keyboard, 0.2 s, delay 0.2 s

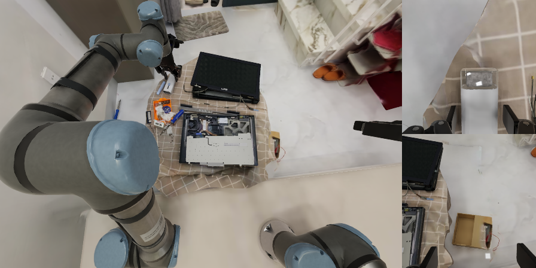R 399 313 122, 3 86 50, 100 -1 -4, 87. L -174 604 515, 0 100 0, 96 0 -27, 57. Camera 628, -3 95 32, 100 3 0

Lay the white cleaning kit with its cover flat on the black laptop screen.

L> x40
